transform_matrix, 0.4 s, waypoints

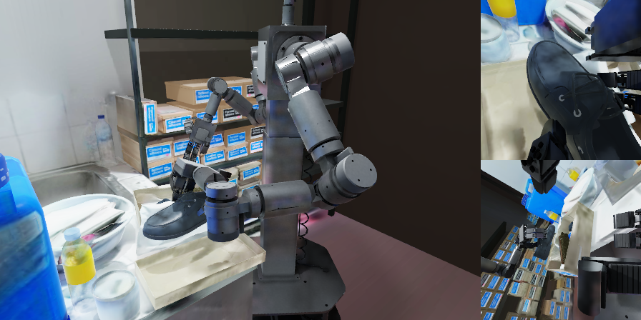R 359 -93 187, 18 98 0, 14 -3 99, 101, tips -60 -38 150, -91 -153 147, -68 -173 144, -6 -90 64. L 320 374 155, 14 12 -98, 67 -74 1, 69, tips -57 70 137, -73 154 130, -42 161 129, -11 105 32. Base. Camera 219 1185 581, -5 -94 -34, -100 5 0
right matrix: -0.975 0.137 0.177 0.359 0.175 -0.029 0.984 -0.093 0.140 0.990 0.005 0.187; gripper: 0.101; thumb: -0.060 -0.038 0.150; index: -0.091 -0.153 0.147; middle: -0.068 -0.173 0.144; ring: -0.006 -0.090 0.064
left matrix: 0.726 0.674 0.136 0.320 0.664 -0.738 0.116 0.374 0.179 0.006 -0.984 0.155; gripper: 0.069; thumb: -0.057 0.070 0.137; index: -0.073 0.154 0.130; middle: -0.042 0.161 0.129; ring: -0.011 0.105 0.032
base: 0.000 0.000 0.000

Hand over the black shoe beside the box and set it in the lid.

right matrix: -0.974 0.146 0.174 0.359 0.173 -0.018 0.985 -0.093 0.147 0.989 -0.008 0.187; gripper: 0.105; index: -0.091 -0.152 0.147; middle: -0.067 -0.173 0.144
left matrix: 0.726 0.674 0.136 0.292 0.664 -0.738 0.116 0.440 0.179 0.006 -0.984 0.099; gripper: 0.047; thumb: -0.058 0.070 0.137
base: 0.000 0.000 0.001
